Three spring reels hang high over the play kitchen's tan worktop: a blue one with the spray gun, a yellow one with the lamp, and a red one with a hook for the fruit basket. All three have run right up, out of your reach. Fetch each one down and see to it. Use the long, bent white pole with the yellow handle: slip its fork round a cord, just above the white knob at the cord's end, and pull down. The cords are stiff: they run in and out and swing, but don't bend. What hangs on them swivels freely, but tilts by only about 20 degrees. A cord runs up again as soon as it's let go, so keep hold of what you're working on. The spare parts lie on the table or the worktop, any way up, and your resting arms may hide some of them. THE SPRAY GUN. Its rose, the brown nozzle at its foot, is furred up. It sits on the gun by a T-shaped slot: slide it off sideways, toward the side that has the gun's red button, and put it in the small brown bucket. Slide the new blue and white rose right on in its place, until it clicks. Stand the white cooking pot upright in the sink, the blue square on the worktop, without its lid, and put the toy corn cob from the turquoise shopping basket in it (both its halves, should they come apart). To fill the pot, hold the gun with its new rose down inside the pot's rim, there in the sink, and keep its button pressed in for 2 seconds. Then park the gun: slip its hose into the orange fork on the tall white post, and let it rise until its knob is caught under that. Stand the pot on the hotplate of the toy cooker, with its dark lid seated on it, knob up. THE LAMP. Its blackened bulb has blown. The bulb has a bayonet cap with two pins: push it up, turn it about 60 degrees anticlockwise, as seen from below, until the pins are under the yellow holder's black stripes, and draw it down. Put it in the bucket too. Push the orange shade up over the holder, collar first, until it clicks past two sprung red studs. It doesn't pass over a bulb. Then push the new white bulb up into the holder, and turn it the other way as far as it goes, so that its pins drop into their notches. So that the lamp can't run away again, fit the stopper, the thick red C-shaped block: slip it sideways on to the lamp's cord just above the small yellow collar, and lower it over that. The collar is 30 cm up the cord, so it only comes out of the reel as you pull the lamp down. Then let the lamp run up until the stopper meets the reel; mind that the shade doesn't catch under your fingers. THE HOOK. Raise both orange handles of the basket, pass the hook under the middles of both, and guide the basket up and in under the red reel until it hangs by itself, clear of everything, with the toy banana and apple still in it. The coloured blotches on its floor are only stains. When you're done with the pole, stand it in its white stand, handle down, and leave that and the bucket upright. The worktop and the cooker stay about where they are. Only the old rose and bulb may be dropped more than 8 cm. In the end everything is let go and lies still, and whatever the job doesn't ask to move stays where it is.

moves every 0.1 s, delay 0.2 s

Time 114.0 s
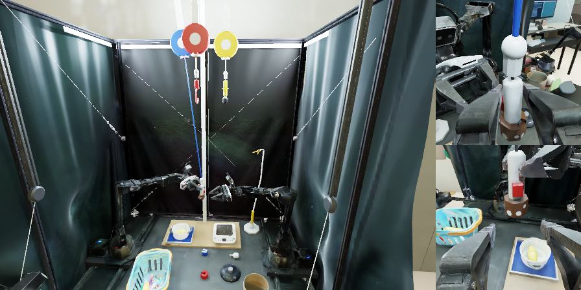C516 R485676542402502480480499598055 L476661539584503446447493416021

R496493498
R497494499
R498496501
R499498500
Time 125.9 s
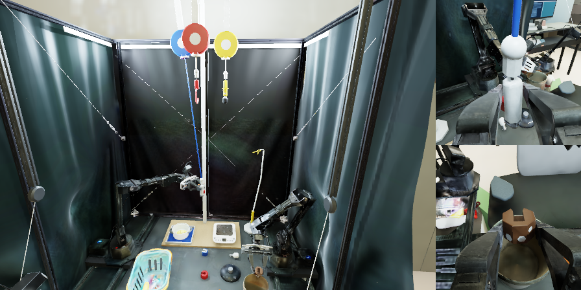C516 R547716437493535407400497506036 L476661539584503446446493416021

R503503498
R503502498
R503502498
R502502499
R501502500
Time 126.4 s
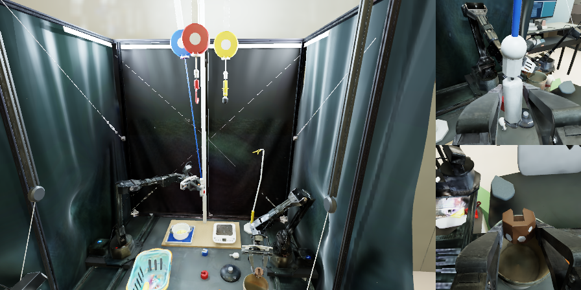C516 R547717436493535407400497506036 L476661539584503446446493416021

hold
hold
hold
R501509500
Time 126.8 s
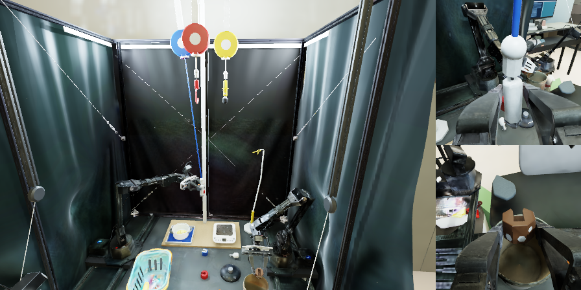C516 R548717436494535407400498506036 L476661539584503446446493416021

R501516500
R500518500
R500512499
R500510500
R500509500
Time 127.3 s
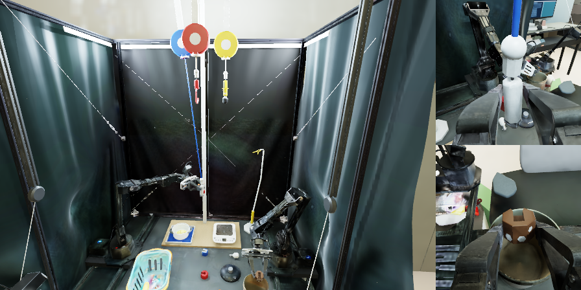C516 R548722436495535407400497505036 L476661539584503446446493416021

R499509500
R500508500
R499508500
R500508500
